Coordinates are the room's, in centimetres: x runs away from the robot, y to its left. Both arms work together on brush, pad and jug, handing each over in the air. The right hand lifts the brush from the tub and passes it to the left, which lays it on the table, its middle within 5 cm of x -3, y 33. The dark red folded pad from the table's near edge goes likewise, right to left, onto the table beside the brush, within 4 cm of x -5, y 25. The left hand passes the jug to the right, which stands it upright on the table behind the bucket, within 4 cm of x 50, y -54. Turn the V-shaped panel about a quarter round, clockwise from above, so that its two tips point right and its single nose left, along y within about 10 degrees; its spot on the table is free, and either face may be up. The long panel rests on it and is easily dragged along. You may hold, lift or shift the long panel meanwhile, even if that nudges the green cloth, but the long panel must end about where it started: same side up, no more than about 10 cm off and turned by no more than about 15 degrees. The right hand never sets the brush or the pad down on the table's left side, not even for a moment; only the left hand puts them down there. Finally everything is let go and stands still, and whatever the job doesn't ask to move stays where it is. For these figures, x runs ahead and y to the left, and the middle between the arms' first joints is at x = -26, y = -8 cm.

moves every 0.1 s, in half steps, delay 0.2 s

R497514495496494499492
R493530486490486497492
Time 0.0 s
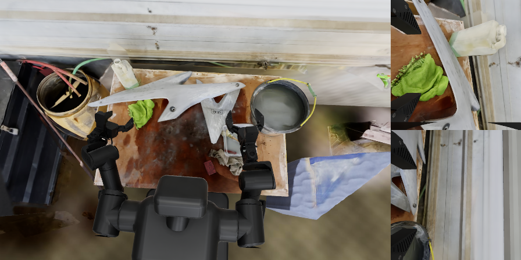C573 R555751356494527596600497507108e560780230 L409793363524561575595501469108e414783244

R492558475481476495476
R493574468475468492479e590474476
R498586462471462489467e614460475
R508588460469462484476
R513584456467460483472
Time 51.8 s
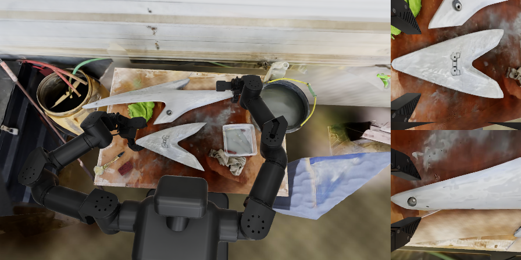C573 R554806399495597522498478598074e574718301 L439795329537593497493500400108e361721270

R483450496
R490464497
R498480499
R500492500
hold
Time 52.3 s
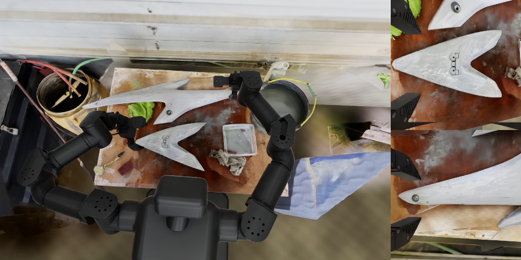C573 R550793398495597522497477597074e579712300 L440793329537593498493500400108e361720269

hold
hold
hold
hold
hold
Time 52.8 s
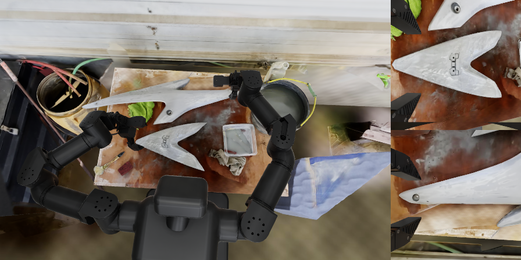C573 R550792398495597523497477597074e579712300 L439793329537593498493500400108e361720269

hold
hold
hold
hold
hold
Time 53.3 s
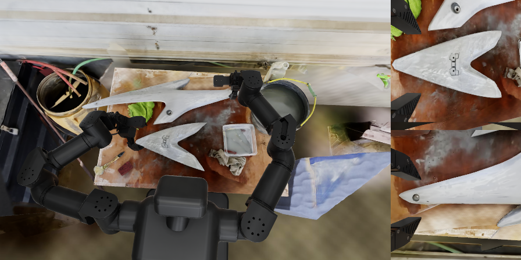C573 R550792398495597522498477597074e579712300 L439793329537593498493500400108e361720269

hold
hold
hold
hold
hold
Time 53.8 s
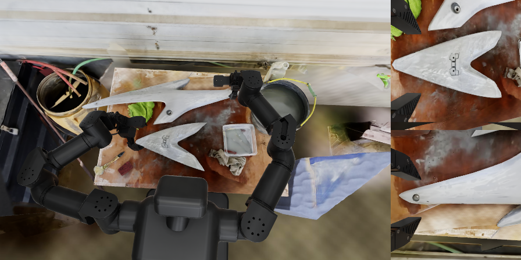C573 R550792398495597522498477597074e579712300 L439793329537593498493500400108e361720269

done
